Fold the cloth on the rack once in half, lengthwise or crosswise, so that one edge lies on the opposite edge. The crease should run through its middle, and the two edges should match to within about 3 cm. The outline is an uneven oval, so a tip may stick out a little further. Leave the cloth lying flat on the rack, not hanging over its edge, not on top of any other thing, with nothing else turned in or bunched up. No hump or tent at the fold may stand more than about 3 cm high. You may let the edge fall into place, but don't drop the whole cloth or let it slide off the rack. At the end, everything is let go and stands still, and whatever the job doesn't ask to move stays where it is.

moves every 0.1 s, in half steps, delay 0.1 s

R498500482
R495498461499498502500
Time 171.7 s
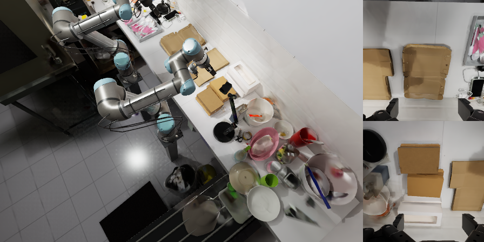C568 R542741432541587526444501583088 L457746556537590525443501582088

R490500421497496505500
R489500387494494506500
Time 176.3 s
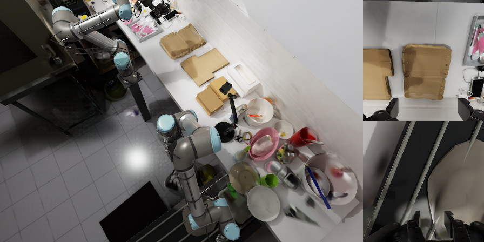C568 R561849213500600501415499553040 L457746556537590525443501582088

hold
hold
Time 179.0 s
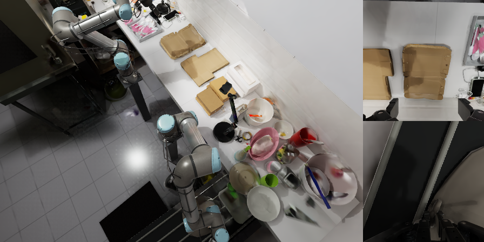C568 R554880203500600499418500557013 L457746556537590525443501582088

R501486503
R501472503499500502490
R496444507498502503490
R493418507494502506490
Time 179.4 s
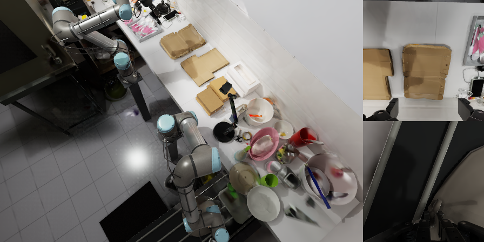C568 R554879203500600500418500557013 L457746556537590525443501582088

R482394517491504506490
R472380524488506507491
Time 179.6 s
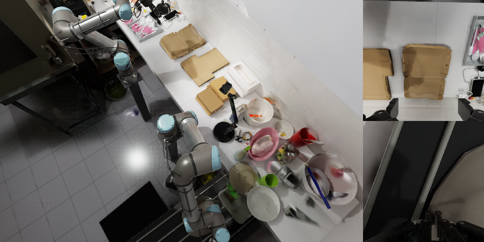C568 R553875203499600499418500557010 L457746556537590525443501582088

R464386531489506505491
R459398535489506502491
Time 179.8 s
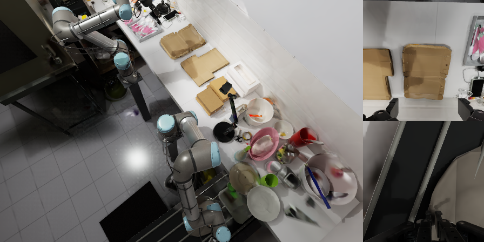C568 R552868205497600497418500558009 L457746556537590525443501582088

R468426527492504502491
R477450516493504500491
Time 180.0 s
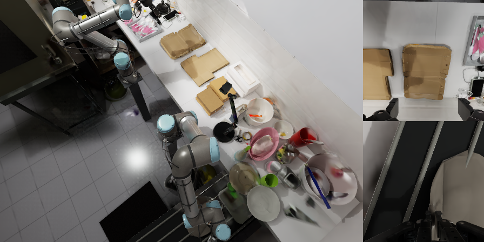C568 R550862207496600495419500559009 L457746556537590525443501582088

R487470508
R493482503
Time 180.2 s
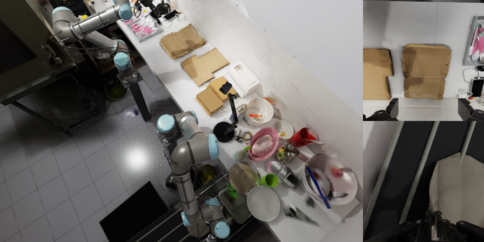C568 R548859208496600493419501559009 L457746556537590525443501582088

R497488501
R498490499
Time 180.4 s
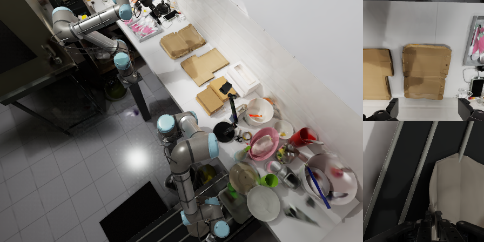C568 R547858209496600493420501560009 L457746556537590525443501582088

R498492499
R499494497
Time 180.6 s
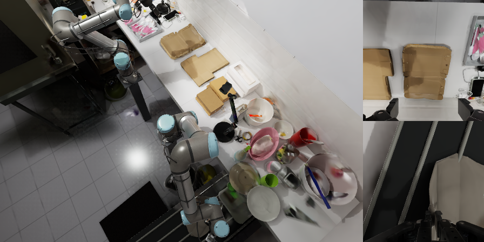C568 R547858209496600492420502560009 L457746556537590525443501582088

R501498498
hold
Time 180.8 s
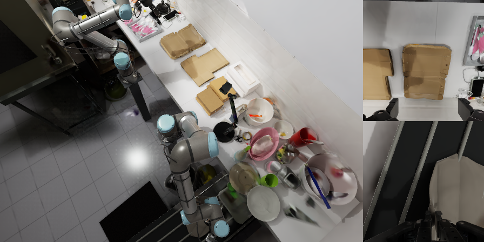C568 R547857209496600492420502560009 L457746556537590525443501582088

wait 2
R488490511499500497491
R476480522496502495491
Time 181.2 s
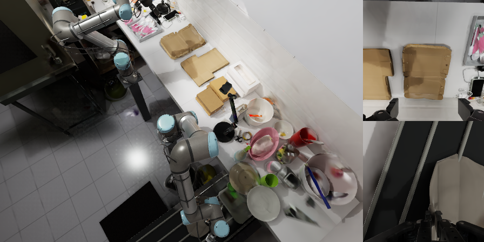C568 R547857209496600492420502560009 L457746556537590525443501582088

R447466546489504488491
R427458566483506482491
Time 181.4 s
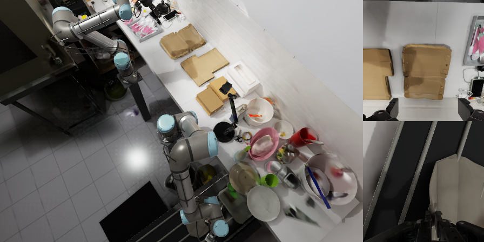C568 R546856209497600491420503560009 L457746556537590525443501582088

R407464582476508474491
R394472593472510469491
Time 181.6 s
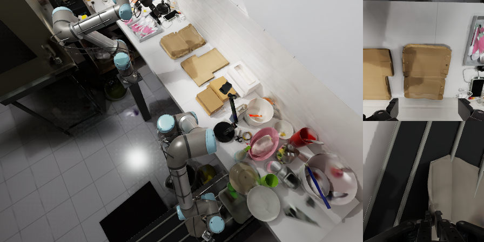C568 R542854213500599488421507561009 L457746556537590525443501582088

R388494598470510465491
R386510602470510463492
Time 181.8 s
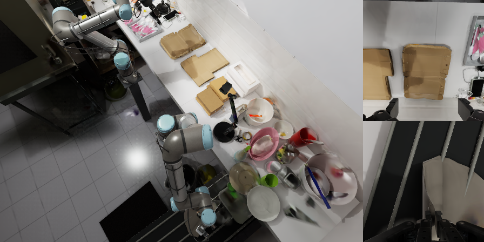C568 R536852218506598483423516562009 L457746556537590525443501582088

R389532601470510463492
R393550599472510462492
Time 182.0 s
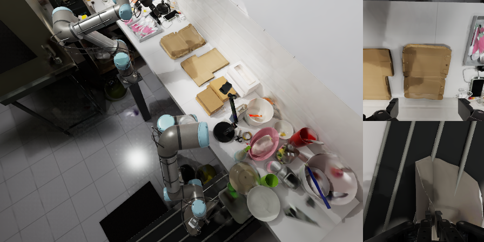C568 R529852224513596476426525562009 L457746556537590525443501582088

R399568593476508464492
R406584589479508467492
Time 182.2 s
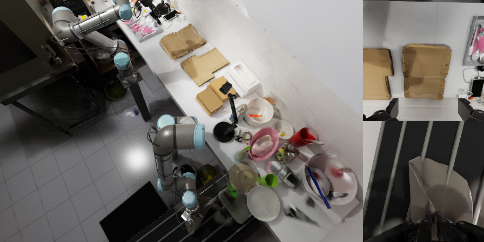C568 R522855229520593470430535562009 L457746556537590525443501582088

R423592576486506474492
R438592564491506477492
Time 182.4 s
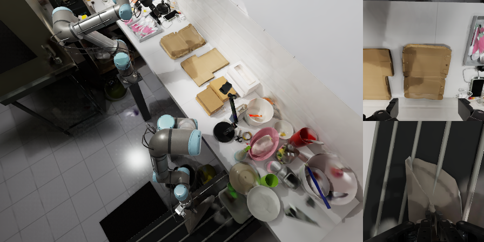C568 R516860234526590466434543561009 L457746556537590525443501582088

R456580548497504483492
R469570535501504488492
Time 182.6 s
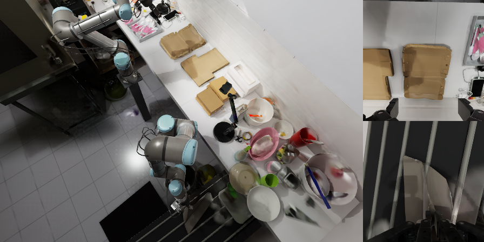C568 R512865238530588463437547561009 L457746556537590525443501582088

R482550524500502493492
R490532515
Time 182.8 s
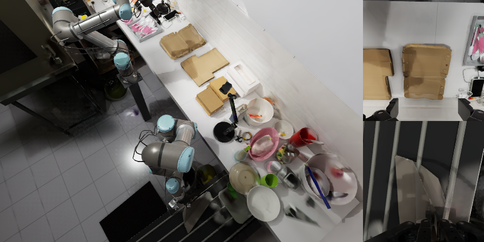C568 R510870240532587463438549561009 L457746556537590525443501582088

R496518509
R498510506
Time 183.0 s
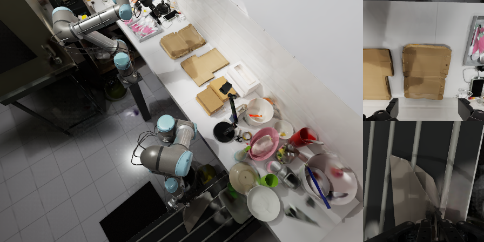C568 R509872241533587462439550562009 L457746556537590525443501582088

R499506504
R499504504
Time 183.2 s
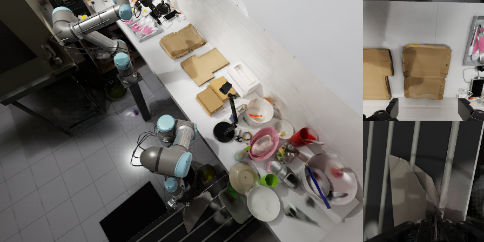C568 R509872241533587462439550562009 L457746556537590525443501582088

R499504504
R501502503
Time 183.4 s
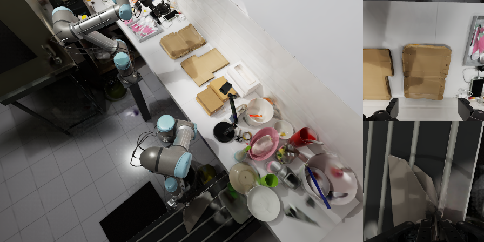C568 R509873241533586462439550562009 L457746556537590525443501582088

hold
hold
